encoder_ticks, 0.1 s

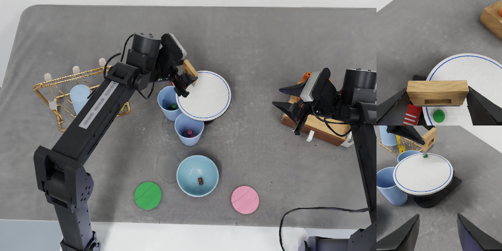R joints -5 86 73 -40 -53 -47, 375 -202 229, 42 76 -50, 87 -49 -1, 39. L joints -21 114 102 -33 26 24, 471 33 194, 42 -63 -65, -83 -56 1, 58. Camera -2 2 976, 37 3 -93, 2 -100 -2
1990,3031,2882,1596,1445,1508,39,1808,3341,3203,1674,2339,2322,58

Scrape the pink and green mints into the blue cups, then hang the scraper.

1990,3031,2882,1596,1445,1508,40,1803,3339,3192,1696,2323,2305,16
